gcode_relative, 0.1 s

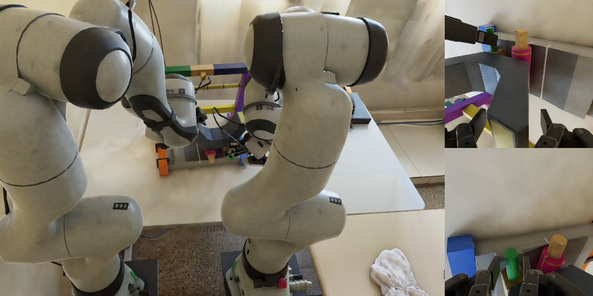R 418 -186 65, 35 46 -82, -20 89 41, 33. L 467 -55 154, 43 -47 -77, -7 83 -55, 72. Camera -317 -1 922, 66 -13 -74, -12 -99 7

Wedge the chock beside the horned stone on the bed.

T1 G91 G1 X0.4 Y0.0 Z-0.2 A0.0 B0.0 C0.0 S32.3
T2 G91 G1 X0.0 Y0.0 Z0.0 A0.0 B0.0 C0.0 S72.3
